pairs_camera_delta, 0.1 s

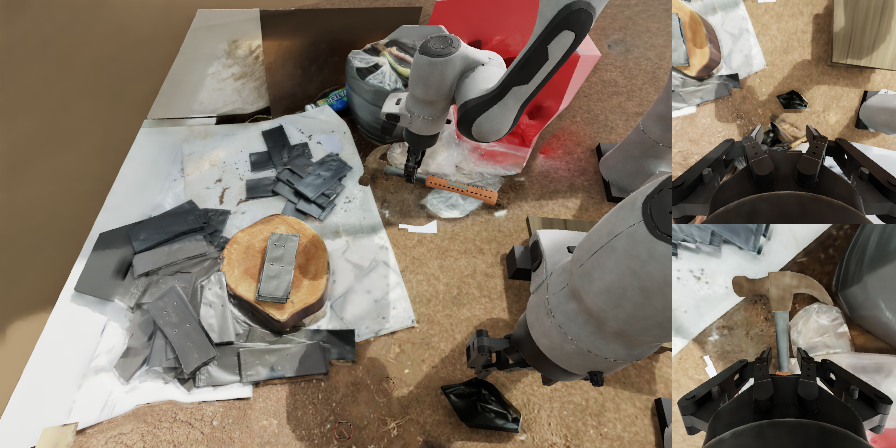R 182 -127 1010, 1 55 84, 37 -78 51, 40. L 212 174 506, 0 55 84, 99 9 -6, 68. Camera 806, 0 -55 -83

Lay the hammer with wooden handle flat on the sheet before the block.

R: position x=-8 y=+3 z=+5 rotation rx=+0.0 ry=-0.6 rz=-0.2 grip=-36 | L: position x=+0 y=+0 z=+0 rotation rx=+0.1 ry=+0.0 rz=-0.1
